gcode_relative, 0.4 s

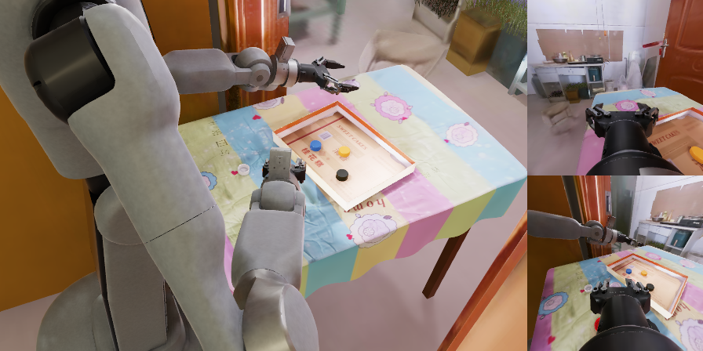R 360 9 97, 47 75 -47, 85 -52 2, 45. L 662 215 102, 95 -16 -27, -17 -99 0, 102. Camera -13 -680 896, 28 61 -74, 91 -41 0

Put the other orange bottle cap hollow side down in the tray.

T1 G91 G1 X-42.2 Y3.2 Z-38.1 A1.3 B-0.2 C-3.2 S46.1
